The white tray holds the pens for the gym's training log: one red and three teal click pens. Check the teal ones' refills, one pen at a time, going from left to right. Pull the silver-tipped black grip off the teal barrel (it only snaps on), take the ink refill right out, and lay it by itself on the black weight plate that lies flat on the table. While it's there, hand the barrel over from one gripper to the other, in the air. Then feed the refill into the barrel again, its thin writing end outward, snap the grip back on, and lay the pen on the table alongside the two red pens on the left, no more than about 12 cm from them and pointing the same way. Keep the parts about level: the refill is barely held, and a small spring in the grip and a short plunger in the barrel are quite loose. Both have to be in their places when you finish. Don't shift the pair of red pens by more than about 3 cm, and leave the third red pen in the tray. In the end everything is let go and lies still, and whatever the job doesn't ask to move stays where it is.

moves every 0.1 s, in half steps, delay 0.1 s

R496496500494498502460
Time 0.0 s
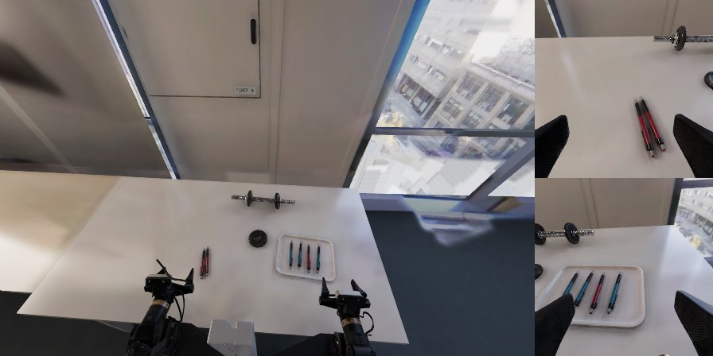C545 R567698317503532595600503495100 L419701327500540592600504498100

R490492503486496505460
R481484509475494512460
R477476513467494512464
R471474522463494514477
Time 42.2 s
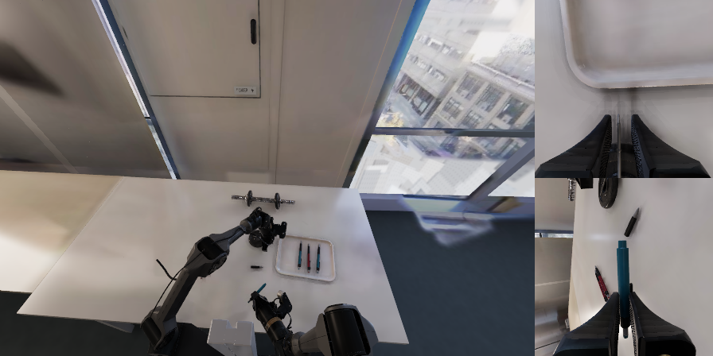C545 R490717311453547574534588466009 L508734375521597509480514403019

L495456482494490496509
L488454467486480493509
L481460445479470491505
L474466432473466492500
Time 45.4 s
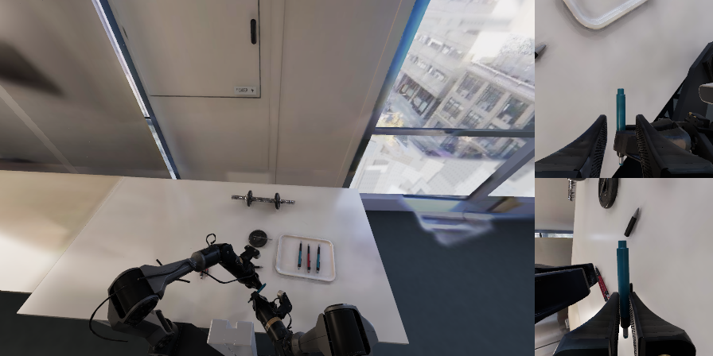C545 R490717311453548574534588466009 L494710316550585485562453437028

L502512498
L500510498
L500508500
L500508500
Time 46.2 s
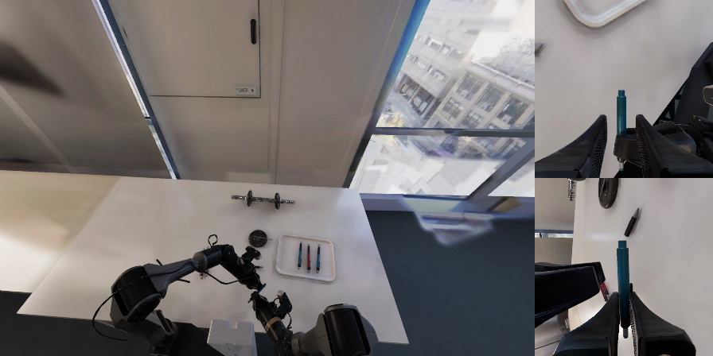C545 R490717311453548574534588466009 L494712316549586485562453437028

hold
L506508500
L510516499500502502500
L510514499
L510512499
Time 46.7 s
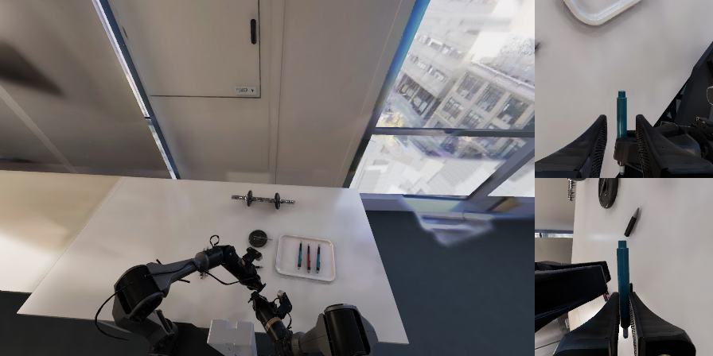C545 R490717311453548574534588466009 L495714315548586484562453437028

L512510501
L512510503
L510508503
L508506501
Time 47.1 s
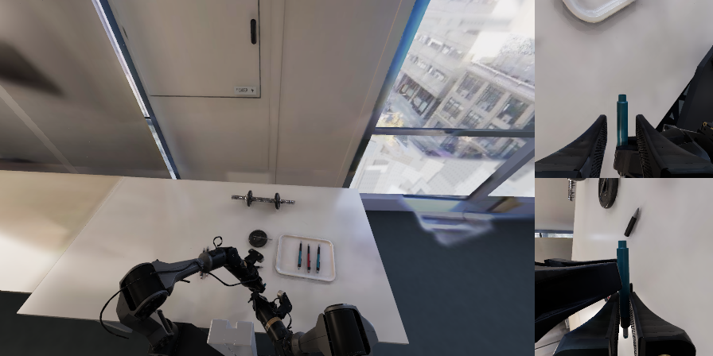C545 R490717311453548574534588466009 L496716315548586484562454437028

L510508501
L508508501
L506506502
L504504502502500498484
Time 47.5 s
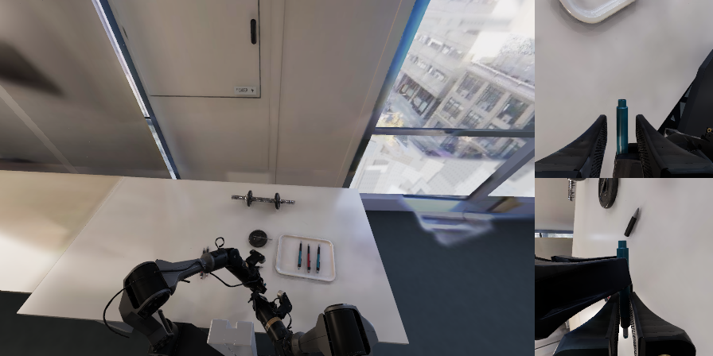C545 R490717311453548574534588466009 L497718315548586484562454437028

L502500500502500498484
L502500500500500500492
hold
hold
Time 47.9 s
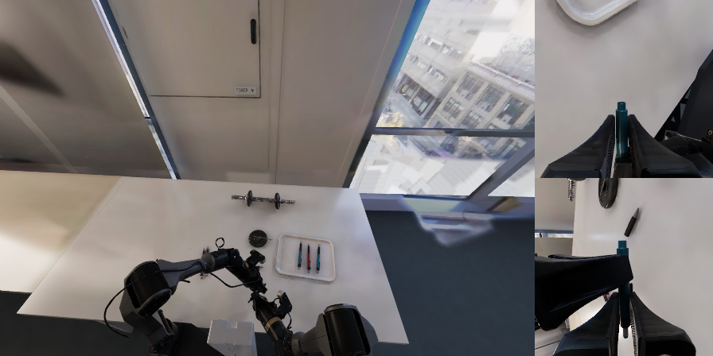C545 R490717311453548574534588466009 L498718315549586484562453436013

hold
L500498500500500500487
L500498500500500500487
L500500502502500500491
L500500502502500500492
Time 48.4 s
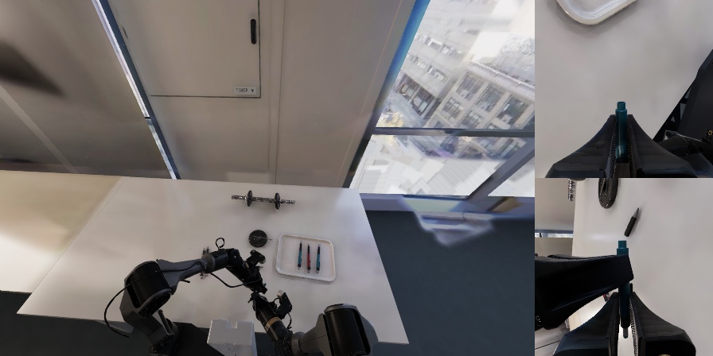C545 R490718311453548574534587466009 L498718315549586484562453437009

L500500502502500500492
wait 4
R500500500500500500518
R500500500500500500518
R500500500500500500513
hold
hold
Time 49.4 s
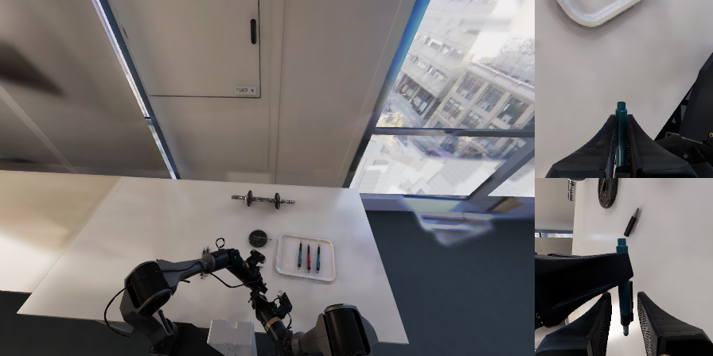C545 R490718311453548574534587466026 L498718315549586485562454437009

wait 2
R504496496
R507494490
R515486481
R522480475
R525478486501490492496 L488504505504510506492
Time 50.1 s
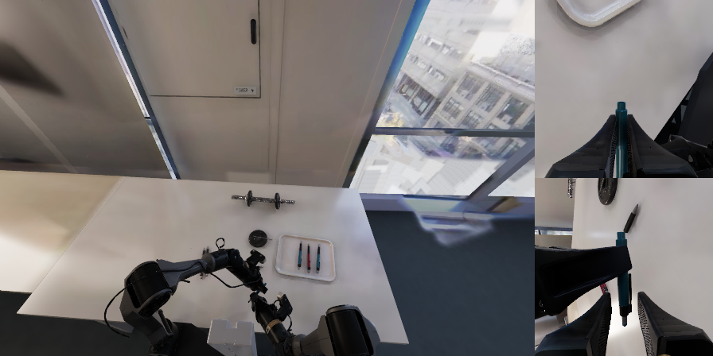C545 R491716307452548573535587466026 L498718315549586485562454437009

R526480500505478480500 L477508509509520509491
R523484515508470471500 L465510516515528513492
R519488521508464467500 L461512520517532515491
R516490527508462467500 L457514525519532515492
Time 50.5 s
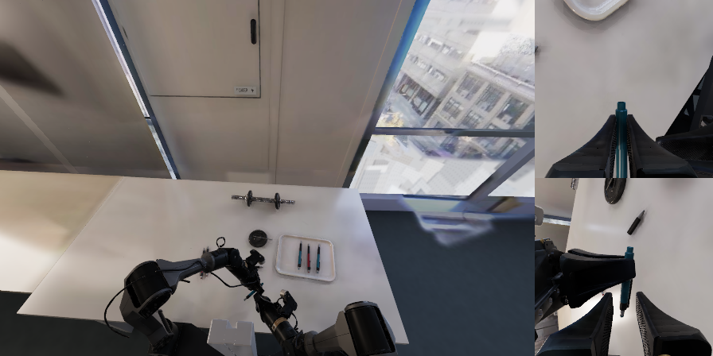C545 R494713309449552568549583474023 L493720317541590486556462426009

R514490529508460467500 L454514527521534517491
R512492531508460467500 L452514529523534515492
R512492531508460467500 L450514529523534515492
R510490533508460467500 L452514529523534513491
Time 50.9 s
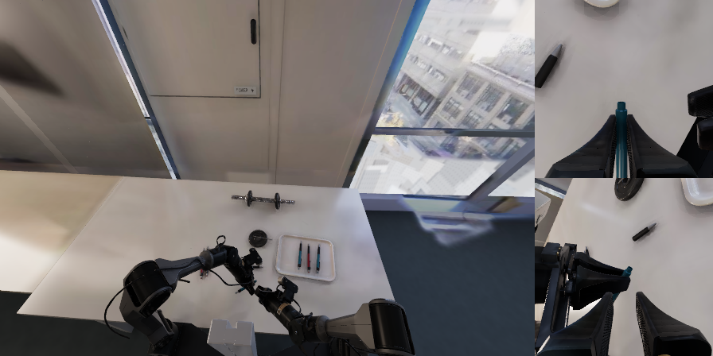C545 R497712314446560559567573488023 L485722321531594490543476413009

R506484536508460467500 L450514529525534512492
R503480540508460469500 L452512529527534510491
R501480542508458469500 L456510531529532508491
R501482546508458471500 L462508532533532508491
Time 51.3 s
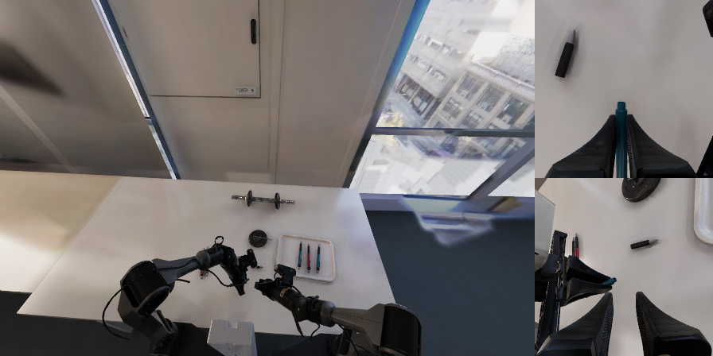C545 R498710321445568549580560506023 L477725325524597496527490404009

R501484550508458471500 L466508532532532506492
R501492554508458471500 L470508532534532504492
R504498556508456471500 L472506532534532504492
R504502560508456473500 L476504532534530502492
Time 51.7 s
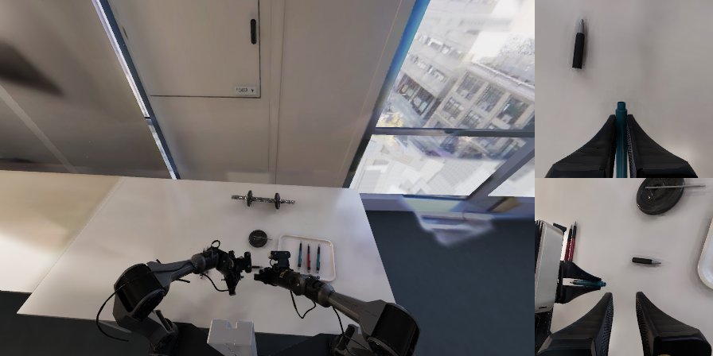C545 R499708329446573541584548525023 L472726328521597507511505401009

R506504562506456476500 L480502531536530500492
R508506564507456478500 L484500529536528498492
R510506563507456478500 L486496527538528498492
R510508565507456478500 L490492527538526496492
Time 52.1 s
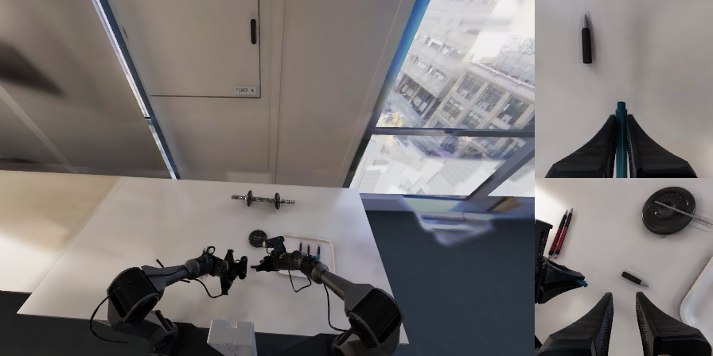C545 R500710341447580529580534550023 L468728332524594523491526404009

R512508567507456478500 L492490525540522493492
R516510567507456478500 L495488522540518493492
R518512567507454478500 L499486520540514491491
R518514567507454480500 L503482518539512490492
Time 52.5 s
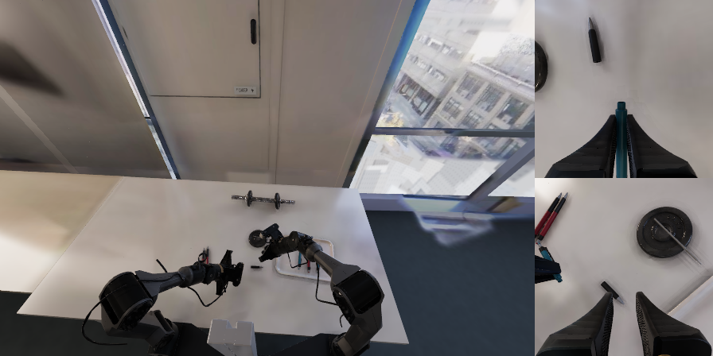C545 R501712353451585520568522570023 L466727335530587539480545413009

R518514567507456480500 L507480514541512487492
R520514565507456480500 L513478511541512485492
R520514563507456478500 L515476509541512485492
R520516559505456478500 L513474509541510485492
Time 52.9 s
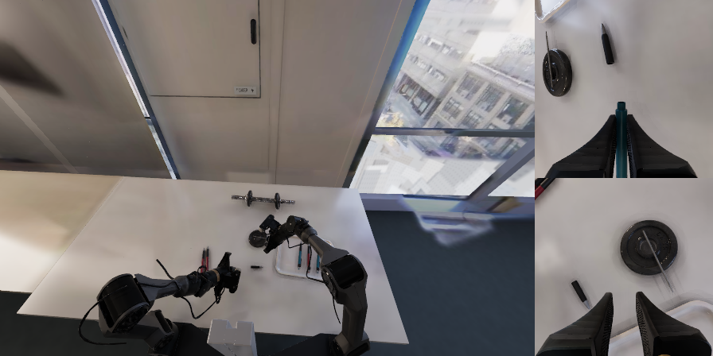C545 R504715365457589512549512586023 L467725336538575554476565428009

R519516553505460480500 L511478509537508486492
R516510535503472486500 L508486507527504490492
R516510527503474488500 L510488505523502491492
R513512523501476488500 L510490503522504493492
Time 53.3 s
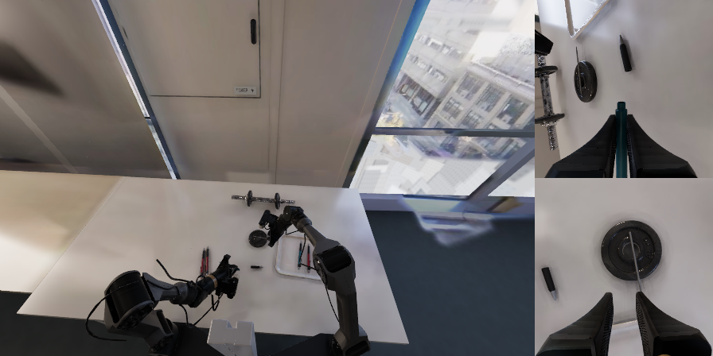C545 R505718372463593507532505595023 L469722337545562564477577441009

R511512523501476488500 L508492503520502493492
R511508515501482490500 L504494504516502495492
R508508507500490494500 L506496504510500495492
R506510504 L508498501
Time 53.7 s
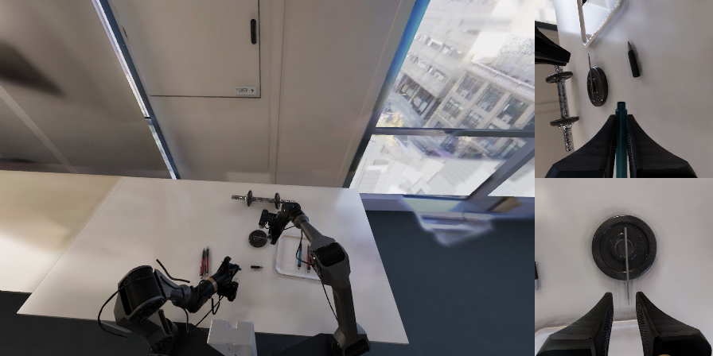C545 R507720375468595505521502598023 L470721337549555568477583449009

R504512502 L510500499
R504514502 L510500499
R504516500 L512500501
R504512500 L510498503
